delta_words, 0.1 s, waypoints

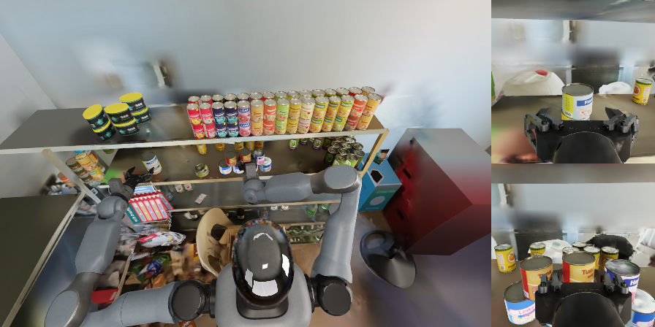R -29 816 787, -14 26 96, 99 0 14, 59. L -558 813 719, 3 26 97, 100 0 -3, 99. Camera 923, -2 74 67, 100 3 0

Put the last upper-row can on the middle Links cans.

R down 10 tipaway 0 close 16 L down 7 away 28 tipaway 0 open 1
